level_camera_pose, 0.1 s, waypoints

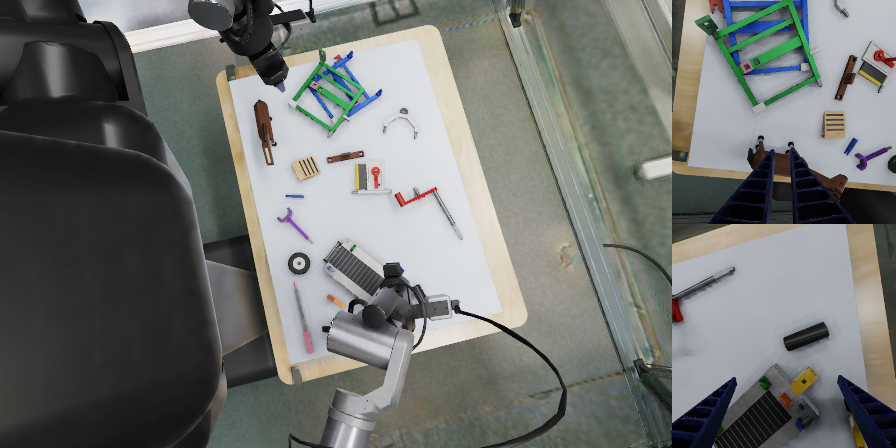R 148 913 0, 39 88 26, 15 22 -96, 102. L -117 841 442, 27 96 -7, 49 -20 -85, 17. Camera 995, 0 99 17, 100 0 0
R537728250539588526515522404102 L471710361527596493549480415017

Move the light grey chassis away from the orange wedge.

R532728252529593522489526404103
